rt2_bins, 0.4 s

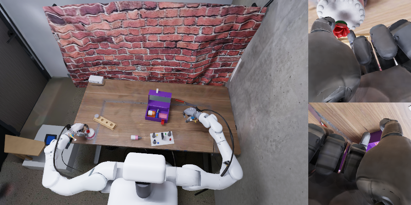R 522 -265 177, 1 0 -100, -98 -22 -1, 26, tips -60 -146 233, -56 -179 233, -28 -144 134, -8 -148 132, 10 -153 129. L 388 538 70, 8 -24 -97, 96 29 0, 27, tips -67 148 218, -67 184 219, -32 146 135, -10 144 129, 6 152 117. Camera -191 -40 1440, 56 3 -83, 8 -100 2

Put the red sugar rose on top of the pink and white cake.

0 128 128 128 128 128 128 176 128 128 128 128 128 128 128 128 128 128 128 128 128 128 128 128 128 120 128 128 128 185 128 128 128 128 128 128 128 128 128 128 128 128 128 128 128
